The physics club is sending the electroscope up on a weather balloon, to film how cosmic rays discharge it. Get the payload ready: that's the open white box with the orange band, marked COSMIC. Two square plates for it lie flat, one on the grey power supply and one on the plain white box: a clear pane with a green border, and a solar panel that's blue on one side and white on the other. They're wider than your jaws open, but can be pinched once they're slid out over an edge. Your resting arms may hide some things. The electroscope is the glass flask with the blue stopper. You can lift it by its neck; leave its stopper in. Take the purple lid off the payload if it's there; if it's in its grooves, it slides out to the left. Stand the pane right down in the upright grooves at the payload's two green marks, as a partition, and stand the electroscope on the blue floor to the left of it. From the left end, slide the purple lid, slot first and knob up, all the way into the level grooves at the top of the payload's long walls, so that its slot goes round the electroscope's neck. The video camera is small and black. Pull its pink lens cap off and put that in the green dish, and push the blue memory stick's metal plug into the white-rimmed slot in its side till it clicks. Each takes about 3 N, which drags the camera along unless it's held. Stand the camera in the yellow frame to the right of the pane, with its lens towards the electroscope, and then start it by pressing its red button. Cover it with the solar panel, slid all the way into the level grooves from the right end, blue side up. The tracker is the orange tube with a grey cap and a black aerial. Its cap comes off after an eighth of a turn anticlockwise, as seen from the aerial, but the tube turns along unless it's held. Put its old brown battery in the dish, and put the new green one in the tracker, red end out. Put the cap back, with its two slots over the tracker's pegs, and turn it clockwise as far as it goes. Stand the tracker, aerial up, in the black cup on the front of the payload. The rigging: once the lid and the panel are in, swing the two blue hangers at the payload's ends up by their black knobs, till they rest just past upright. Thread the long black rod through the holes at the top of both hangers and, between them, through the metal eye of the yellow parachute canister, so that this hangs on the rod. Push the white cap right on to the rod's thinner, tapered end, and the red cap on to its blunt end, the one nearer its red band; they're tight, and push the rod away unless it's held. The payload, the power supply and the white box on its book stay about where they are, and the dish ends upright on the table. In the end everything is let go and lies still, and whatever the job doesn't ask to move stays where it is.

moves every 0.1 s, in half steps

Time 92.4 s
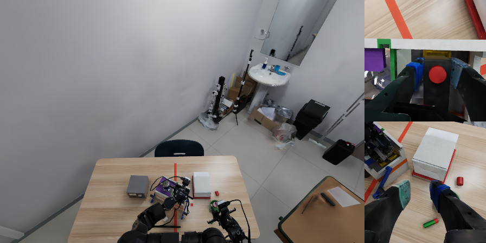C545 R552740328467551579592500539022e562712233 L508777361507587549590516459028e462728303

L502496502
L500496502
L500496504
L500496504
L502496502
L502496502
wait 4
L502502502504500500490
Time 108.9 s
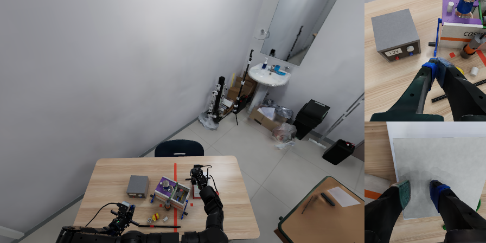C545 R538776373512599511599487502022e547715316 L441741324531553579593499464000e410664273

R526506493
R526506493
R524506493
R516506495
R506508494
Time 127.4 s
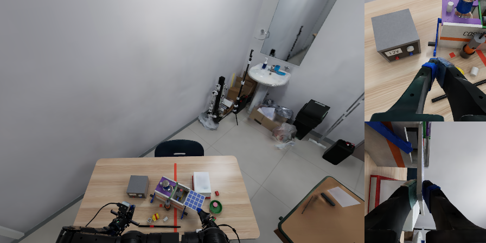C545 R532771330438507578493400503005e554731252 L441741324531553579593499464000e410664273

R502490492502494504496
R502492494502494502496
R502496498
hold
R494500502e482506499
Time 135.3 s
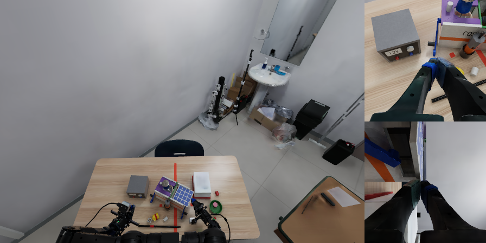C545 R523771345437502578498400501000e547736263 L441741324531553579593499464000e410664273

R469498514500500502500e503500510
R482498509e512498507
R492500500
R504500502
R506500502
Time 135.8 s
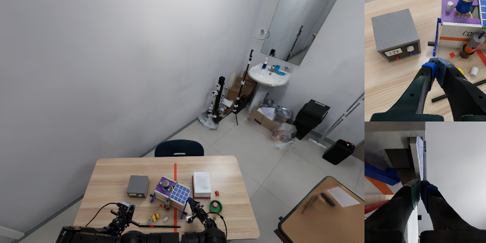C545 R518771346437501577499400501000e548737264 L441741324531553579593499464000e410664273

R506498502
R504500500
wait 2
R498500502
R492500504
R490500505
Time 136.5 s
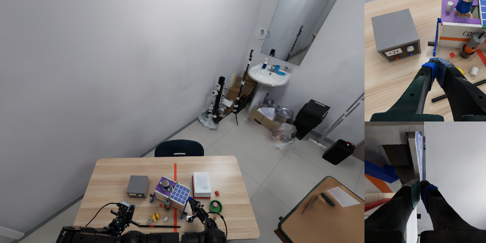C545 R519771347438501578499400500000e548736265 L441741324531553579593499464000e410664273

R488500505
R486500505e512498507
R484500505e516498507
R500500500500500500500
R500500500
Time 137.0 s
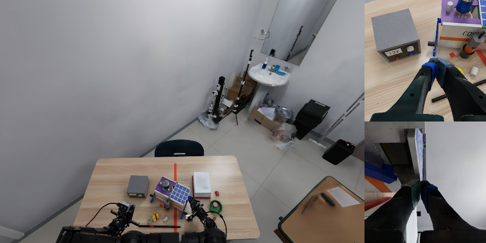C545 R518771348439501580499400501000e550736265 L441741324531553579593499464000e410664273

hold
hold
R513500483
R530500467
R538502454
R541502452
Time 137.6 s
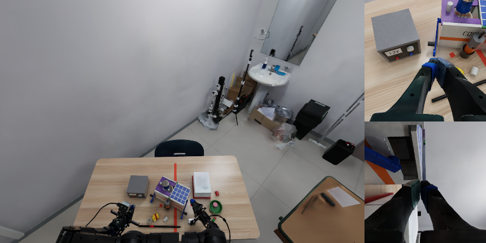C545 R522771343439501579500400501000e552735262 L441741324531553579593499464000e410664273

R522500469
R509500488
R500498498
hold
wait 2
R496494494492498502500 L514514503502504500540
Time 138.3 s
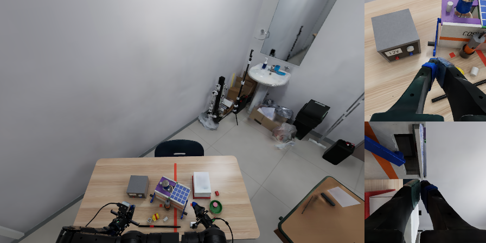C545 R525771339438502579500400502000e554733258 L442741324531553579593500463005e410667272

R493488488482496505500 L528532507502508500540
R483478475468496508500 L551560513504512496540
R478470467455496512500 L569578518508514492524
R470458458449494517500 L583592520509516488511
R470454458447492517500 L589598525509516488500
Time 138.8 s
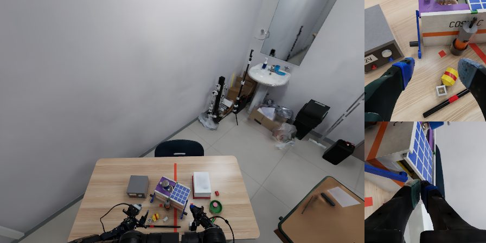C545 R520765332434524572509408539000e559728249 L455759327543550575586502449053e408692266

R468454456447492517500 L592594533511516489500
R468456458447492517500 L594592535513516489500
R468456456445492517500 L593588531511516491500
R470456456445494517500 L589584531510516493500e570596540
R470458458449494515500 L571560528508514492500e558566541
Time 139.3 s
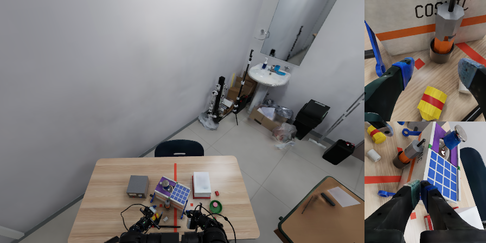C545 R513756321425544550518442579000e563722244 L474782332556543571578502437053e421721267

R472462462453494516500 L555542523506512494500
R479470475465496512500e572470534 L529516518506504498500
R485486475474492503500e564470535 L512506507
R491494486488496501500 L506498502
R494496496 L504498502
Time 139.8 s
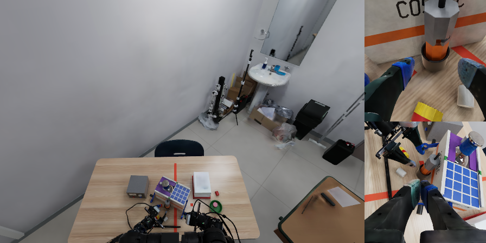C545 R510750316421549537520464591000e572718248 L478786334558541570576503435053e426726270

L504498500
L504498502
hold
hold
hold
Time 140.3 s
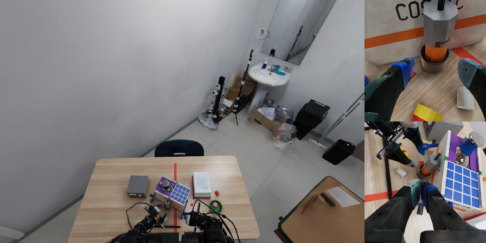C545 R509750316421549537520464591000e572718248 L479786335558540570576503435053e426727271

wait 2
L509506511
L521510521498500498500
L527512527
L527512529
L523512527
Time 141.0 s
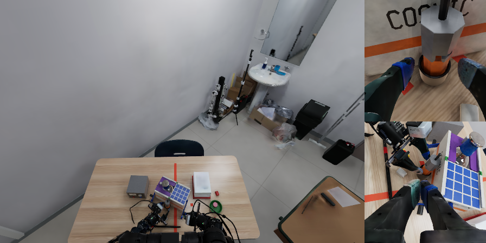C545 R509750316421549537520464591000e572718248 L483789340559540570576502435053e430730274

L521510525
L513506515
L506502506
hold
hold
hold
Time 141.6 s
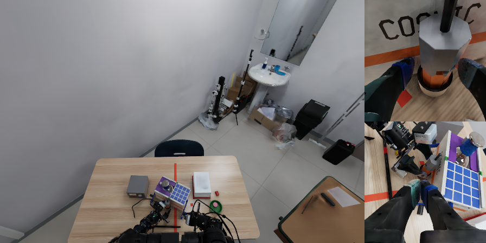C545 R509750316421549537520464591000e572718248 L485789342559540570576502435053e433731276

R500500500500500500540 L500502498500498500460
R500500500500500500540 L500502500500498500460
R500500500500500500539 L500500500500500500460
R500500500500500500519 L498500500500500500471
R500500500500500500506 L498502498500500500470
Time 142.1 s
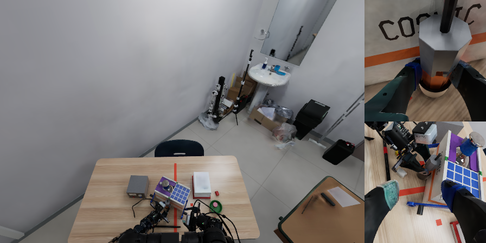C545 R509750316421549537520464591049e572718248 L485789342559540571576502435030e433731276

L498502498500500500470
hold
hold
R490508505 L500480500
R477514511498500500500 L498460500
R473520513e502516532 L502440498
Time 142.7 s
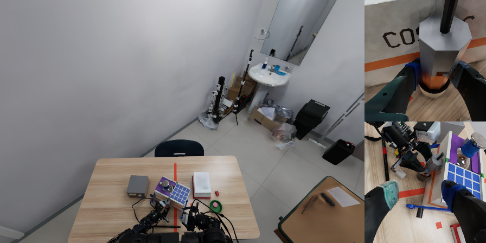C545 R506752317421549537520463591049e571720250 L486786342558541570576502435030e431730275

R471520513e508512536 L504434496
R486516505 L517440477518510505490
R496504504 L530448458533522512490
L545456436539532516490
Re527484523 L552456429543534518490
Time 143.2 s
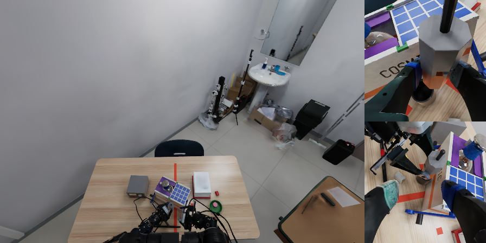C545 R504754319421549537519463591049e572721254 L491774336564533569566522428030e425726272

Re533480528 L543462444535526512490
R502504496 L532472458524520507490
L515484479512508503490
Re511492513 L506492492
Re513490513 L502498498
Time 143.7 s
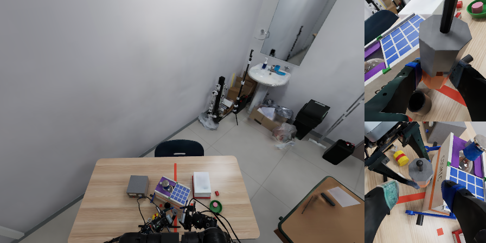C545 R503754318421549536519464591049e576719257 L497768327571525565554540426030e424725271

L502496498
L502496498
L500496498
L502496498
hold
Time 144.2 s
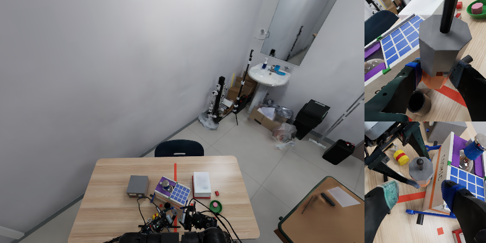C545 R504754318421549536519464591049e577719258 L498768327571525565554540426030e424725271

hold
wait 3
R490510507498498498500
R477518513498496498500
R471520517
R471520515498498500500e492518538
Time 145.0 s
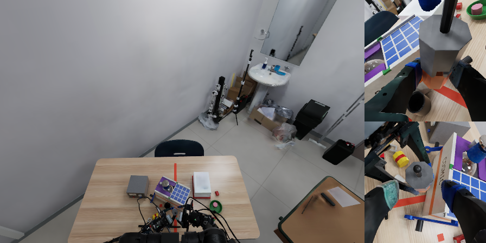C545 R499757321420550535518465592049e574722261 L498768327572525565554540426030e424725271

R473520513e498512538
R475518511
R486512507
R494502502
hold
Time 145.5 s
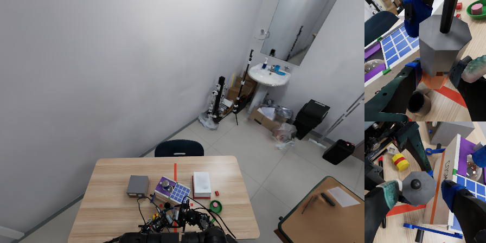C545 R496759322420550534517465592049e573725266 L498768327572525565554540426030e424725271

hold
R498500500500500502460
R498500500500500502460
R500502500500500500464
R502502502500500500469
